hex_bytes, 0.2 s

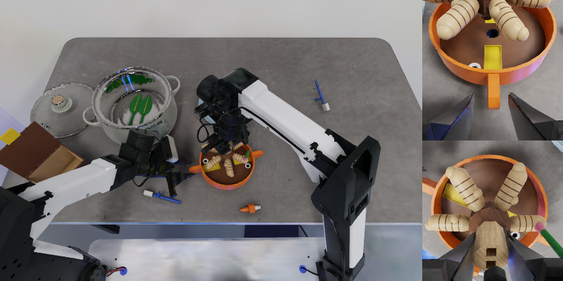R 43 610 304, -1 100 -3, 77 3 64, 26. L -65 682 274, 74 64 20, 27 0 -96, 35. Camera 739, 0 88 47, 100 0 0

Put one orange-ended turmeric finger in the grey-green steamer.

8C27F27B78F58C6787FFF8537F170D8E276F83A96B
